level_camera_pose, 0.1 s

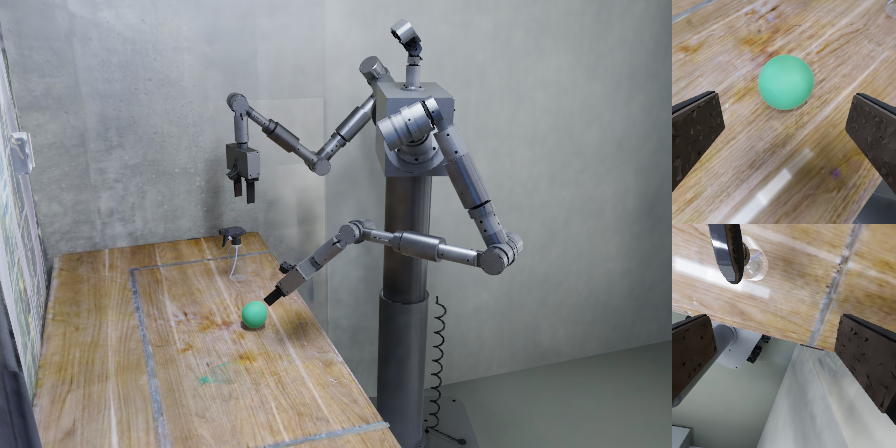R -298 641 2023, 0 100 0, -58 0 82, 76. L -158 782 1594, -64 70 31, 42 -1 91, 78. Base. Camera 899, 0 34 94, 100 0 0
R425660756500600500442500582076 L460696648436570531542499591078 B500500500

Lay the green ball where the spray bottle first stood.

done
